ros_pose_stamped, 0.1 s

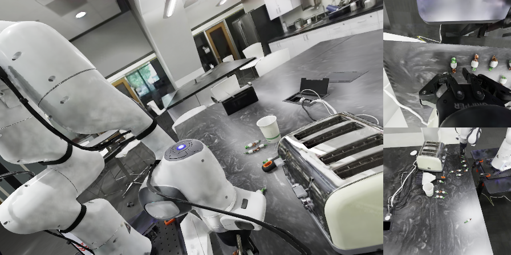R 324 -227 42, 1 -1 -100, 5 100 -1, 42. Camera 309 -533 512, 13 94 -31, 84 -27 -47
pose: {position: {x: 0.3243, y: -0.2267, z: 0.0424}, orientation: {x: 0.025, y: 1.000, z: -0.004, w: 0.006}}
gripper: {position: 0.0421}

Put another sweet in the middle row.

pose: {position: {x: 0.3480, y: -0.1743, z: 0.0772}, orientation: {x: 0.058, y: 0.998, z: -0.001, w: 0.002}}
gripper: {position: 0.0422}
